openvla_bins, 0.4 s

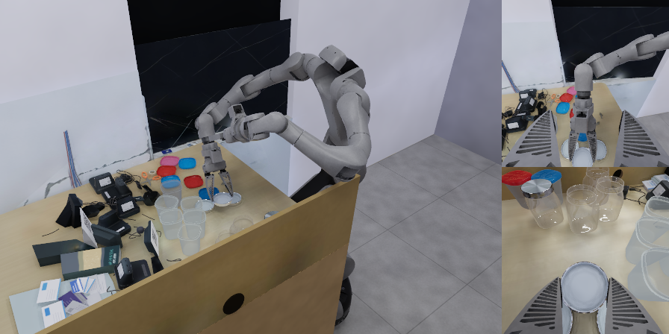R -128 129 1956, 23 97 0, -92 22 -32, 82. L -99 -126 1761, -36 2 93, 91 -24 35, 119. Camera 1294, 0 -83 -56

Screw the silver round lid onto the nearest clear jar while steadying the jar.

127 127 127 128 128 129 164 128 128 128 128 128 128 253
